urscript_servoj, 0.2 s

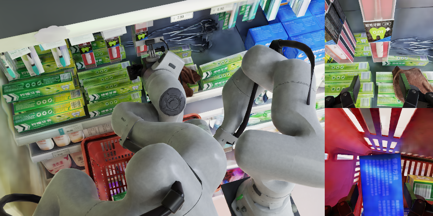R joints 150 -94 -150 -112 -109 136 -100, 250 -127 -352, -22 -11 -97, -18 98 -7, 84. L joints -125 46 69 -146 -50 191 -20, 478 -48 194, 82 0 -58, 0 -100 0, 74. Camera -268 113 1250, 47 -14 -87, -28 -96 0
servoj([2.6123, -1.6449, -2.6187, -1.9533, -1.9094, 2.3726, -1.7474]) # right
rq_move(10) # right
servoj([-2.1802, 0.7987, 1.2097, -2.5415, -0.8749, 3.3383, -0.3491]) # left
rq_move(39) # left

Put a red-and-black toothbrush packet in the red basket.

servoj([2.6059, -1.6196, -2.6058, -1.9800, -1.8969, 2.3623, -1.7492]) # right
rq_move(11) # right
servoj([-2.1308, 0.7924, 1.1864, -2.5173, -0.8562, 3.3492, -0.3489]) # left
